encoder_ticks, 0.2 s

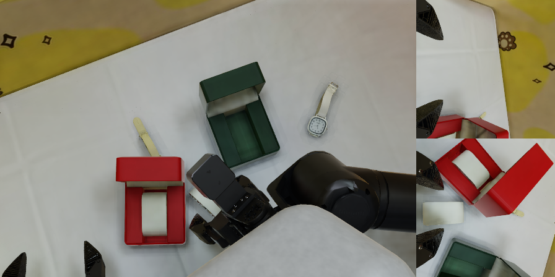R joints -15 -38 56 -131 -93 49 -75, 256 -30 63, 38 19 -90, 43 -90 -1, 63. L joints 58 14 4 -143 10 26 1, 276 231 92, 81 -12 -57, -16 -99 -2, 92. Camera 159 15 1013, 21 -8 -97, -34 -94 0
1876,1614,2684,555,991,2605,1190,63,2708,2206,2098,418,2164,2338,2056,92

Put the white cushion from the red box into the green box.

1790,1711,2709,649,797,2571,1029,63,2708,2206,2098,418,2164,2338,2056,92
